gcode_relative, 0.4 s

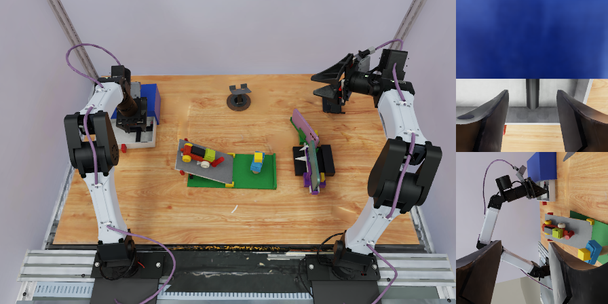R 442 -232 289, 52 81 -27, -7 -27 -96, 50. L 461 349 50, 27 2 -96, 6 -100 0, 48. Camera -196 -4 958, 52 2 -85, 1 -100 -2

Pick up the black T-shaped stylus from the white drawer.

T1 G91 G1 X0.0 Y0.0 Z0.0 A0.0 B0.0 C0.0 S49.6
T2 G91 G1 X-3.1 Y-0.4 Z-9.0 A-0.3 B0.8 C0.0 S47.5
